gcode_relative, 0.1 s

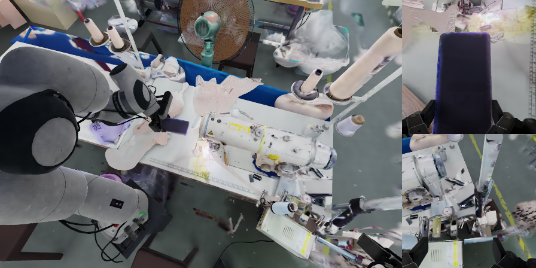R 349 -354 397, 48 2 -88, 2 -100 -1, 89. L 371 420 110, 11 -31 -95, -89 -45 4, 80. Camera 134 23 920, 34 26 -91, 61 -79 0

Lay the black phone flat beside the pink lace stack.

T2 G91 G1 X5.2 Y-14.6 Z-7.4 A0.1 B-0.1 C-1.1 S39.8
